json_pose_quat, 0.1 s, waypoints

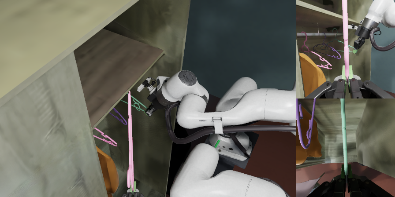R 331 12 378, 50 1 -87, 0 -100 -1, 7. L 177 362 411, 52 -83 20, -85 -53 0, 7. Camera -107 718 1373, 36 -58 -74, -85 -53 0
{"right": {"position": [0.331, 0.012, 0.378], "rotation": [0.007, -0.966, 0.000, -0.258], "gripper": 0.007}, "left": {"position": [0.177, 0.362, 0.411], "rotation": [0.376, 0.553, -0.305, 0.678], "gripper": 0.007}}

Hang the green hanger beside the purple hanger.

{"right": {"rotation": [0.008, -0.966, 0.000, -0.260], "gripper": 0.000}, "left": {"rotation": [0.377, 0.553, -0.303, 0.679], "gripper": 0.000}}
